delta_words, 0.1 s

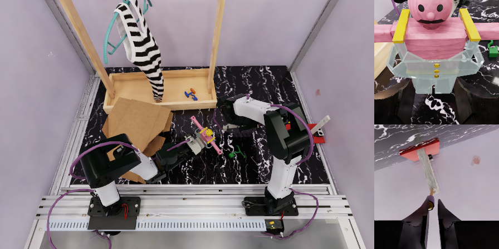R 330 742 445, 76 62 20, 0 -30 95, 14. L 46 756 371, 78 9 62, 57 30 -76, 54. Camera 853, -1 86 51, 100 2 0

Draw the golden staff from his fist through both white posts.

R right 2 up 7 away 3 tipaway 2 tipleft 1 close 14 L right 0 close 40
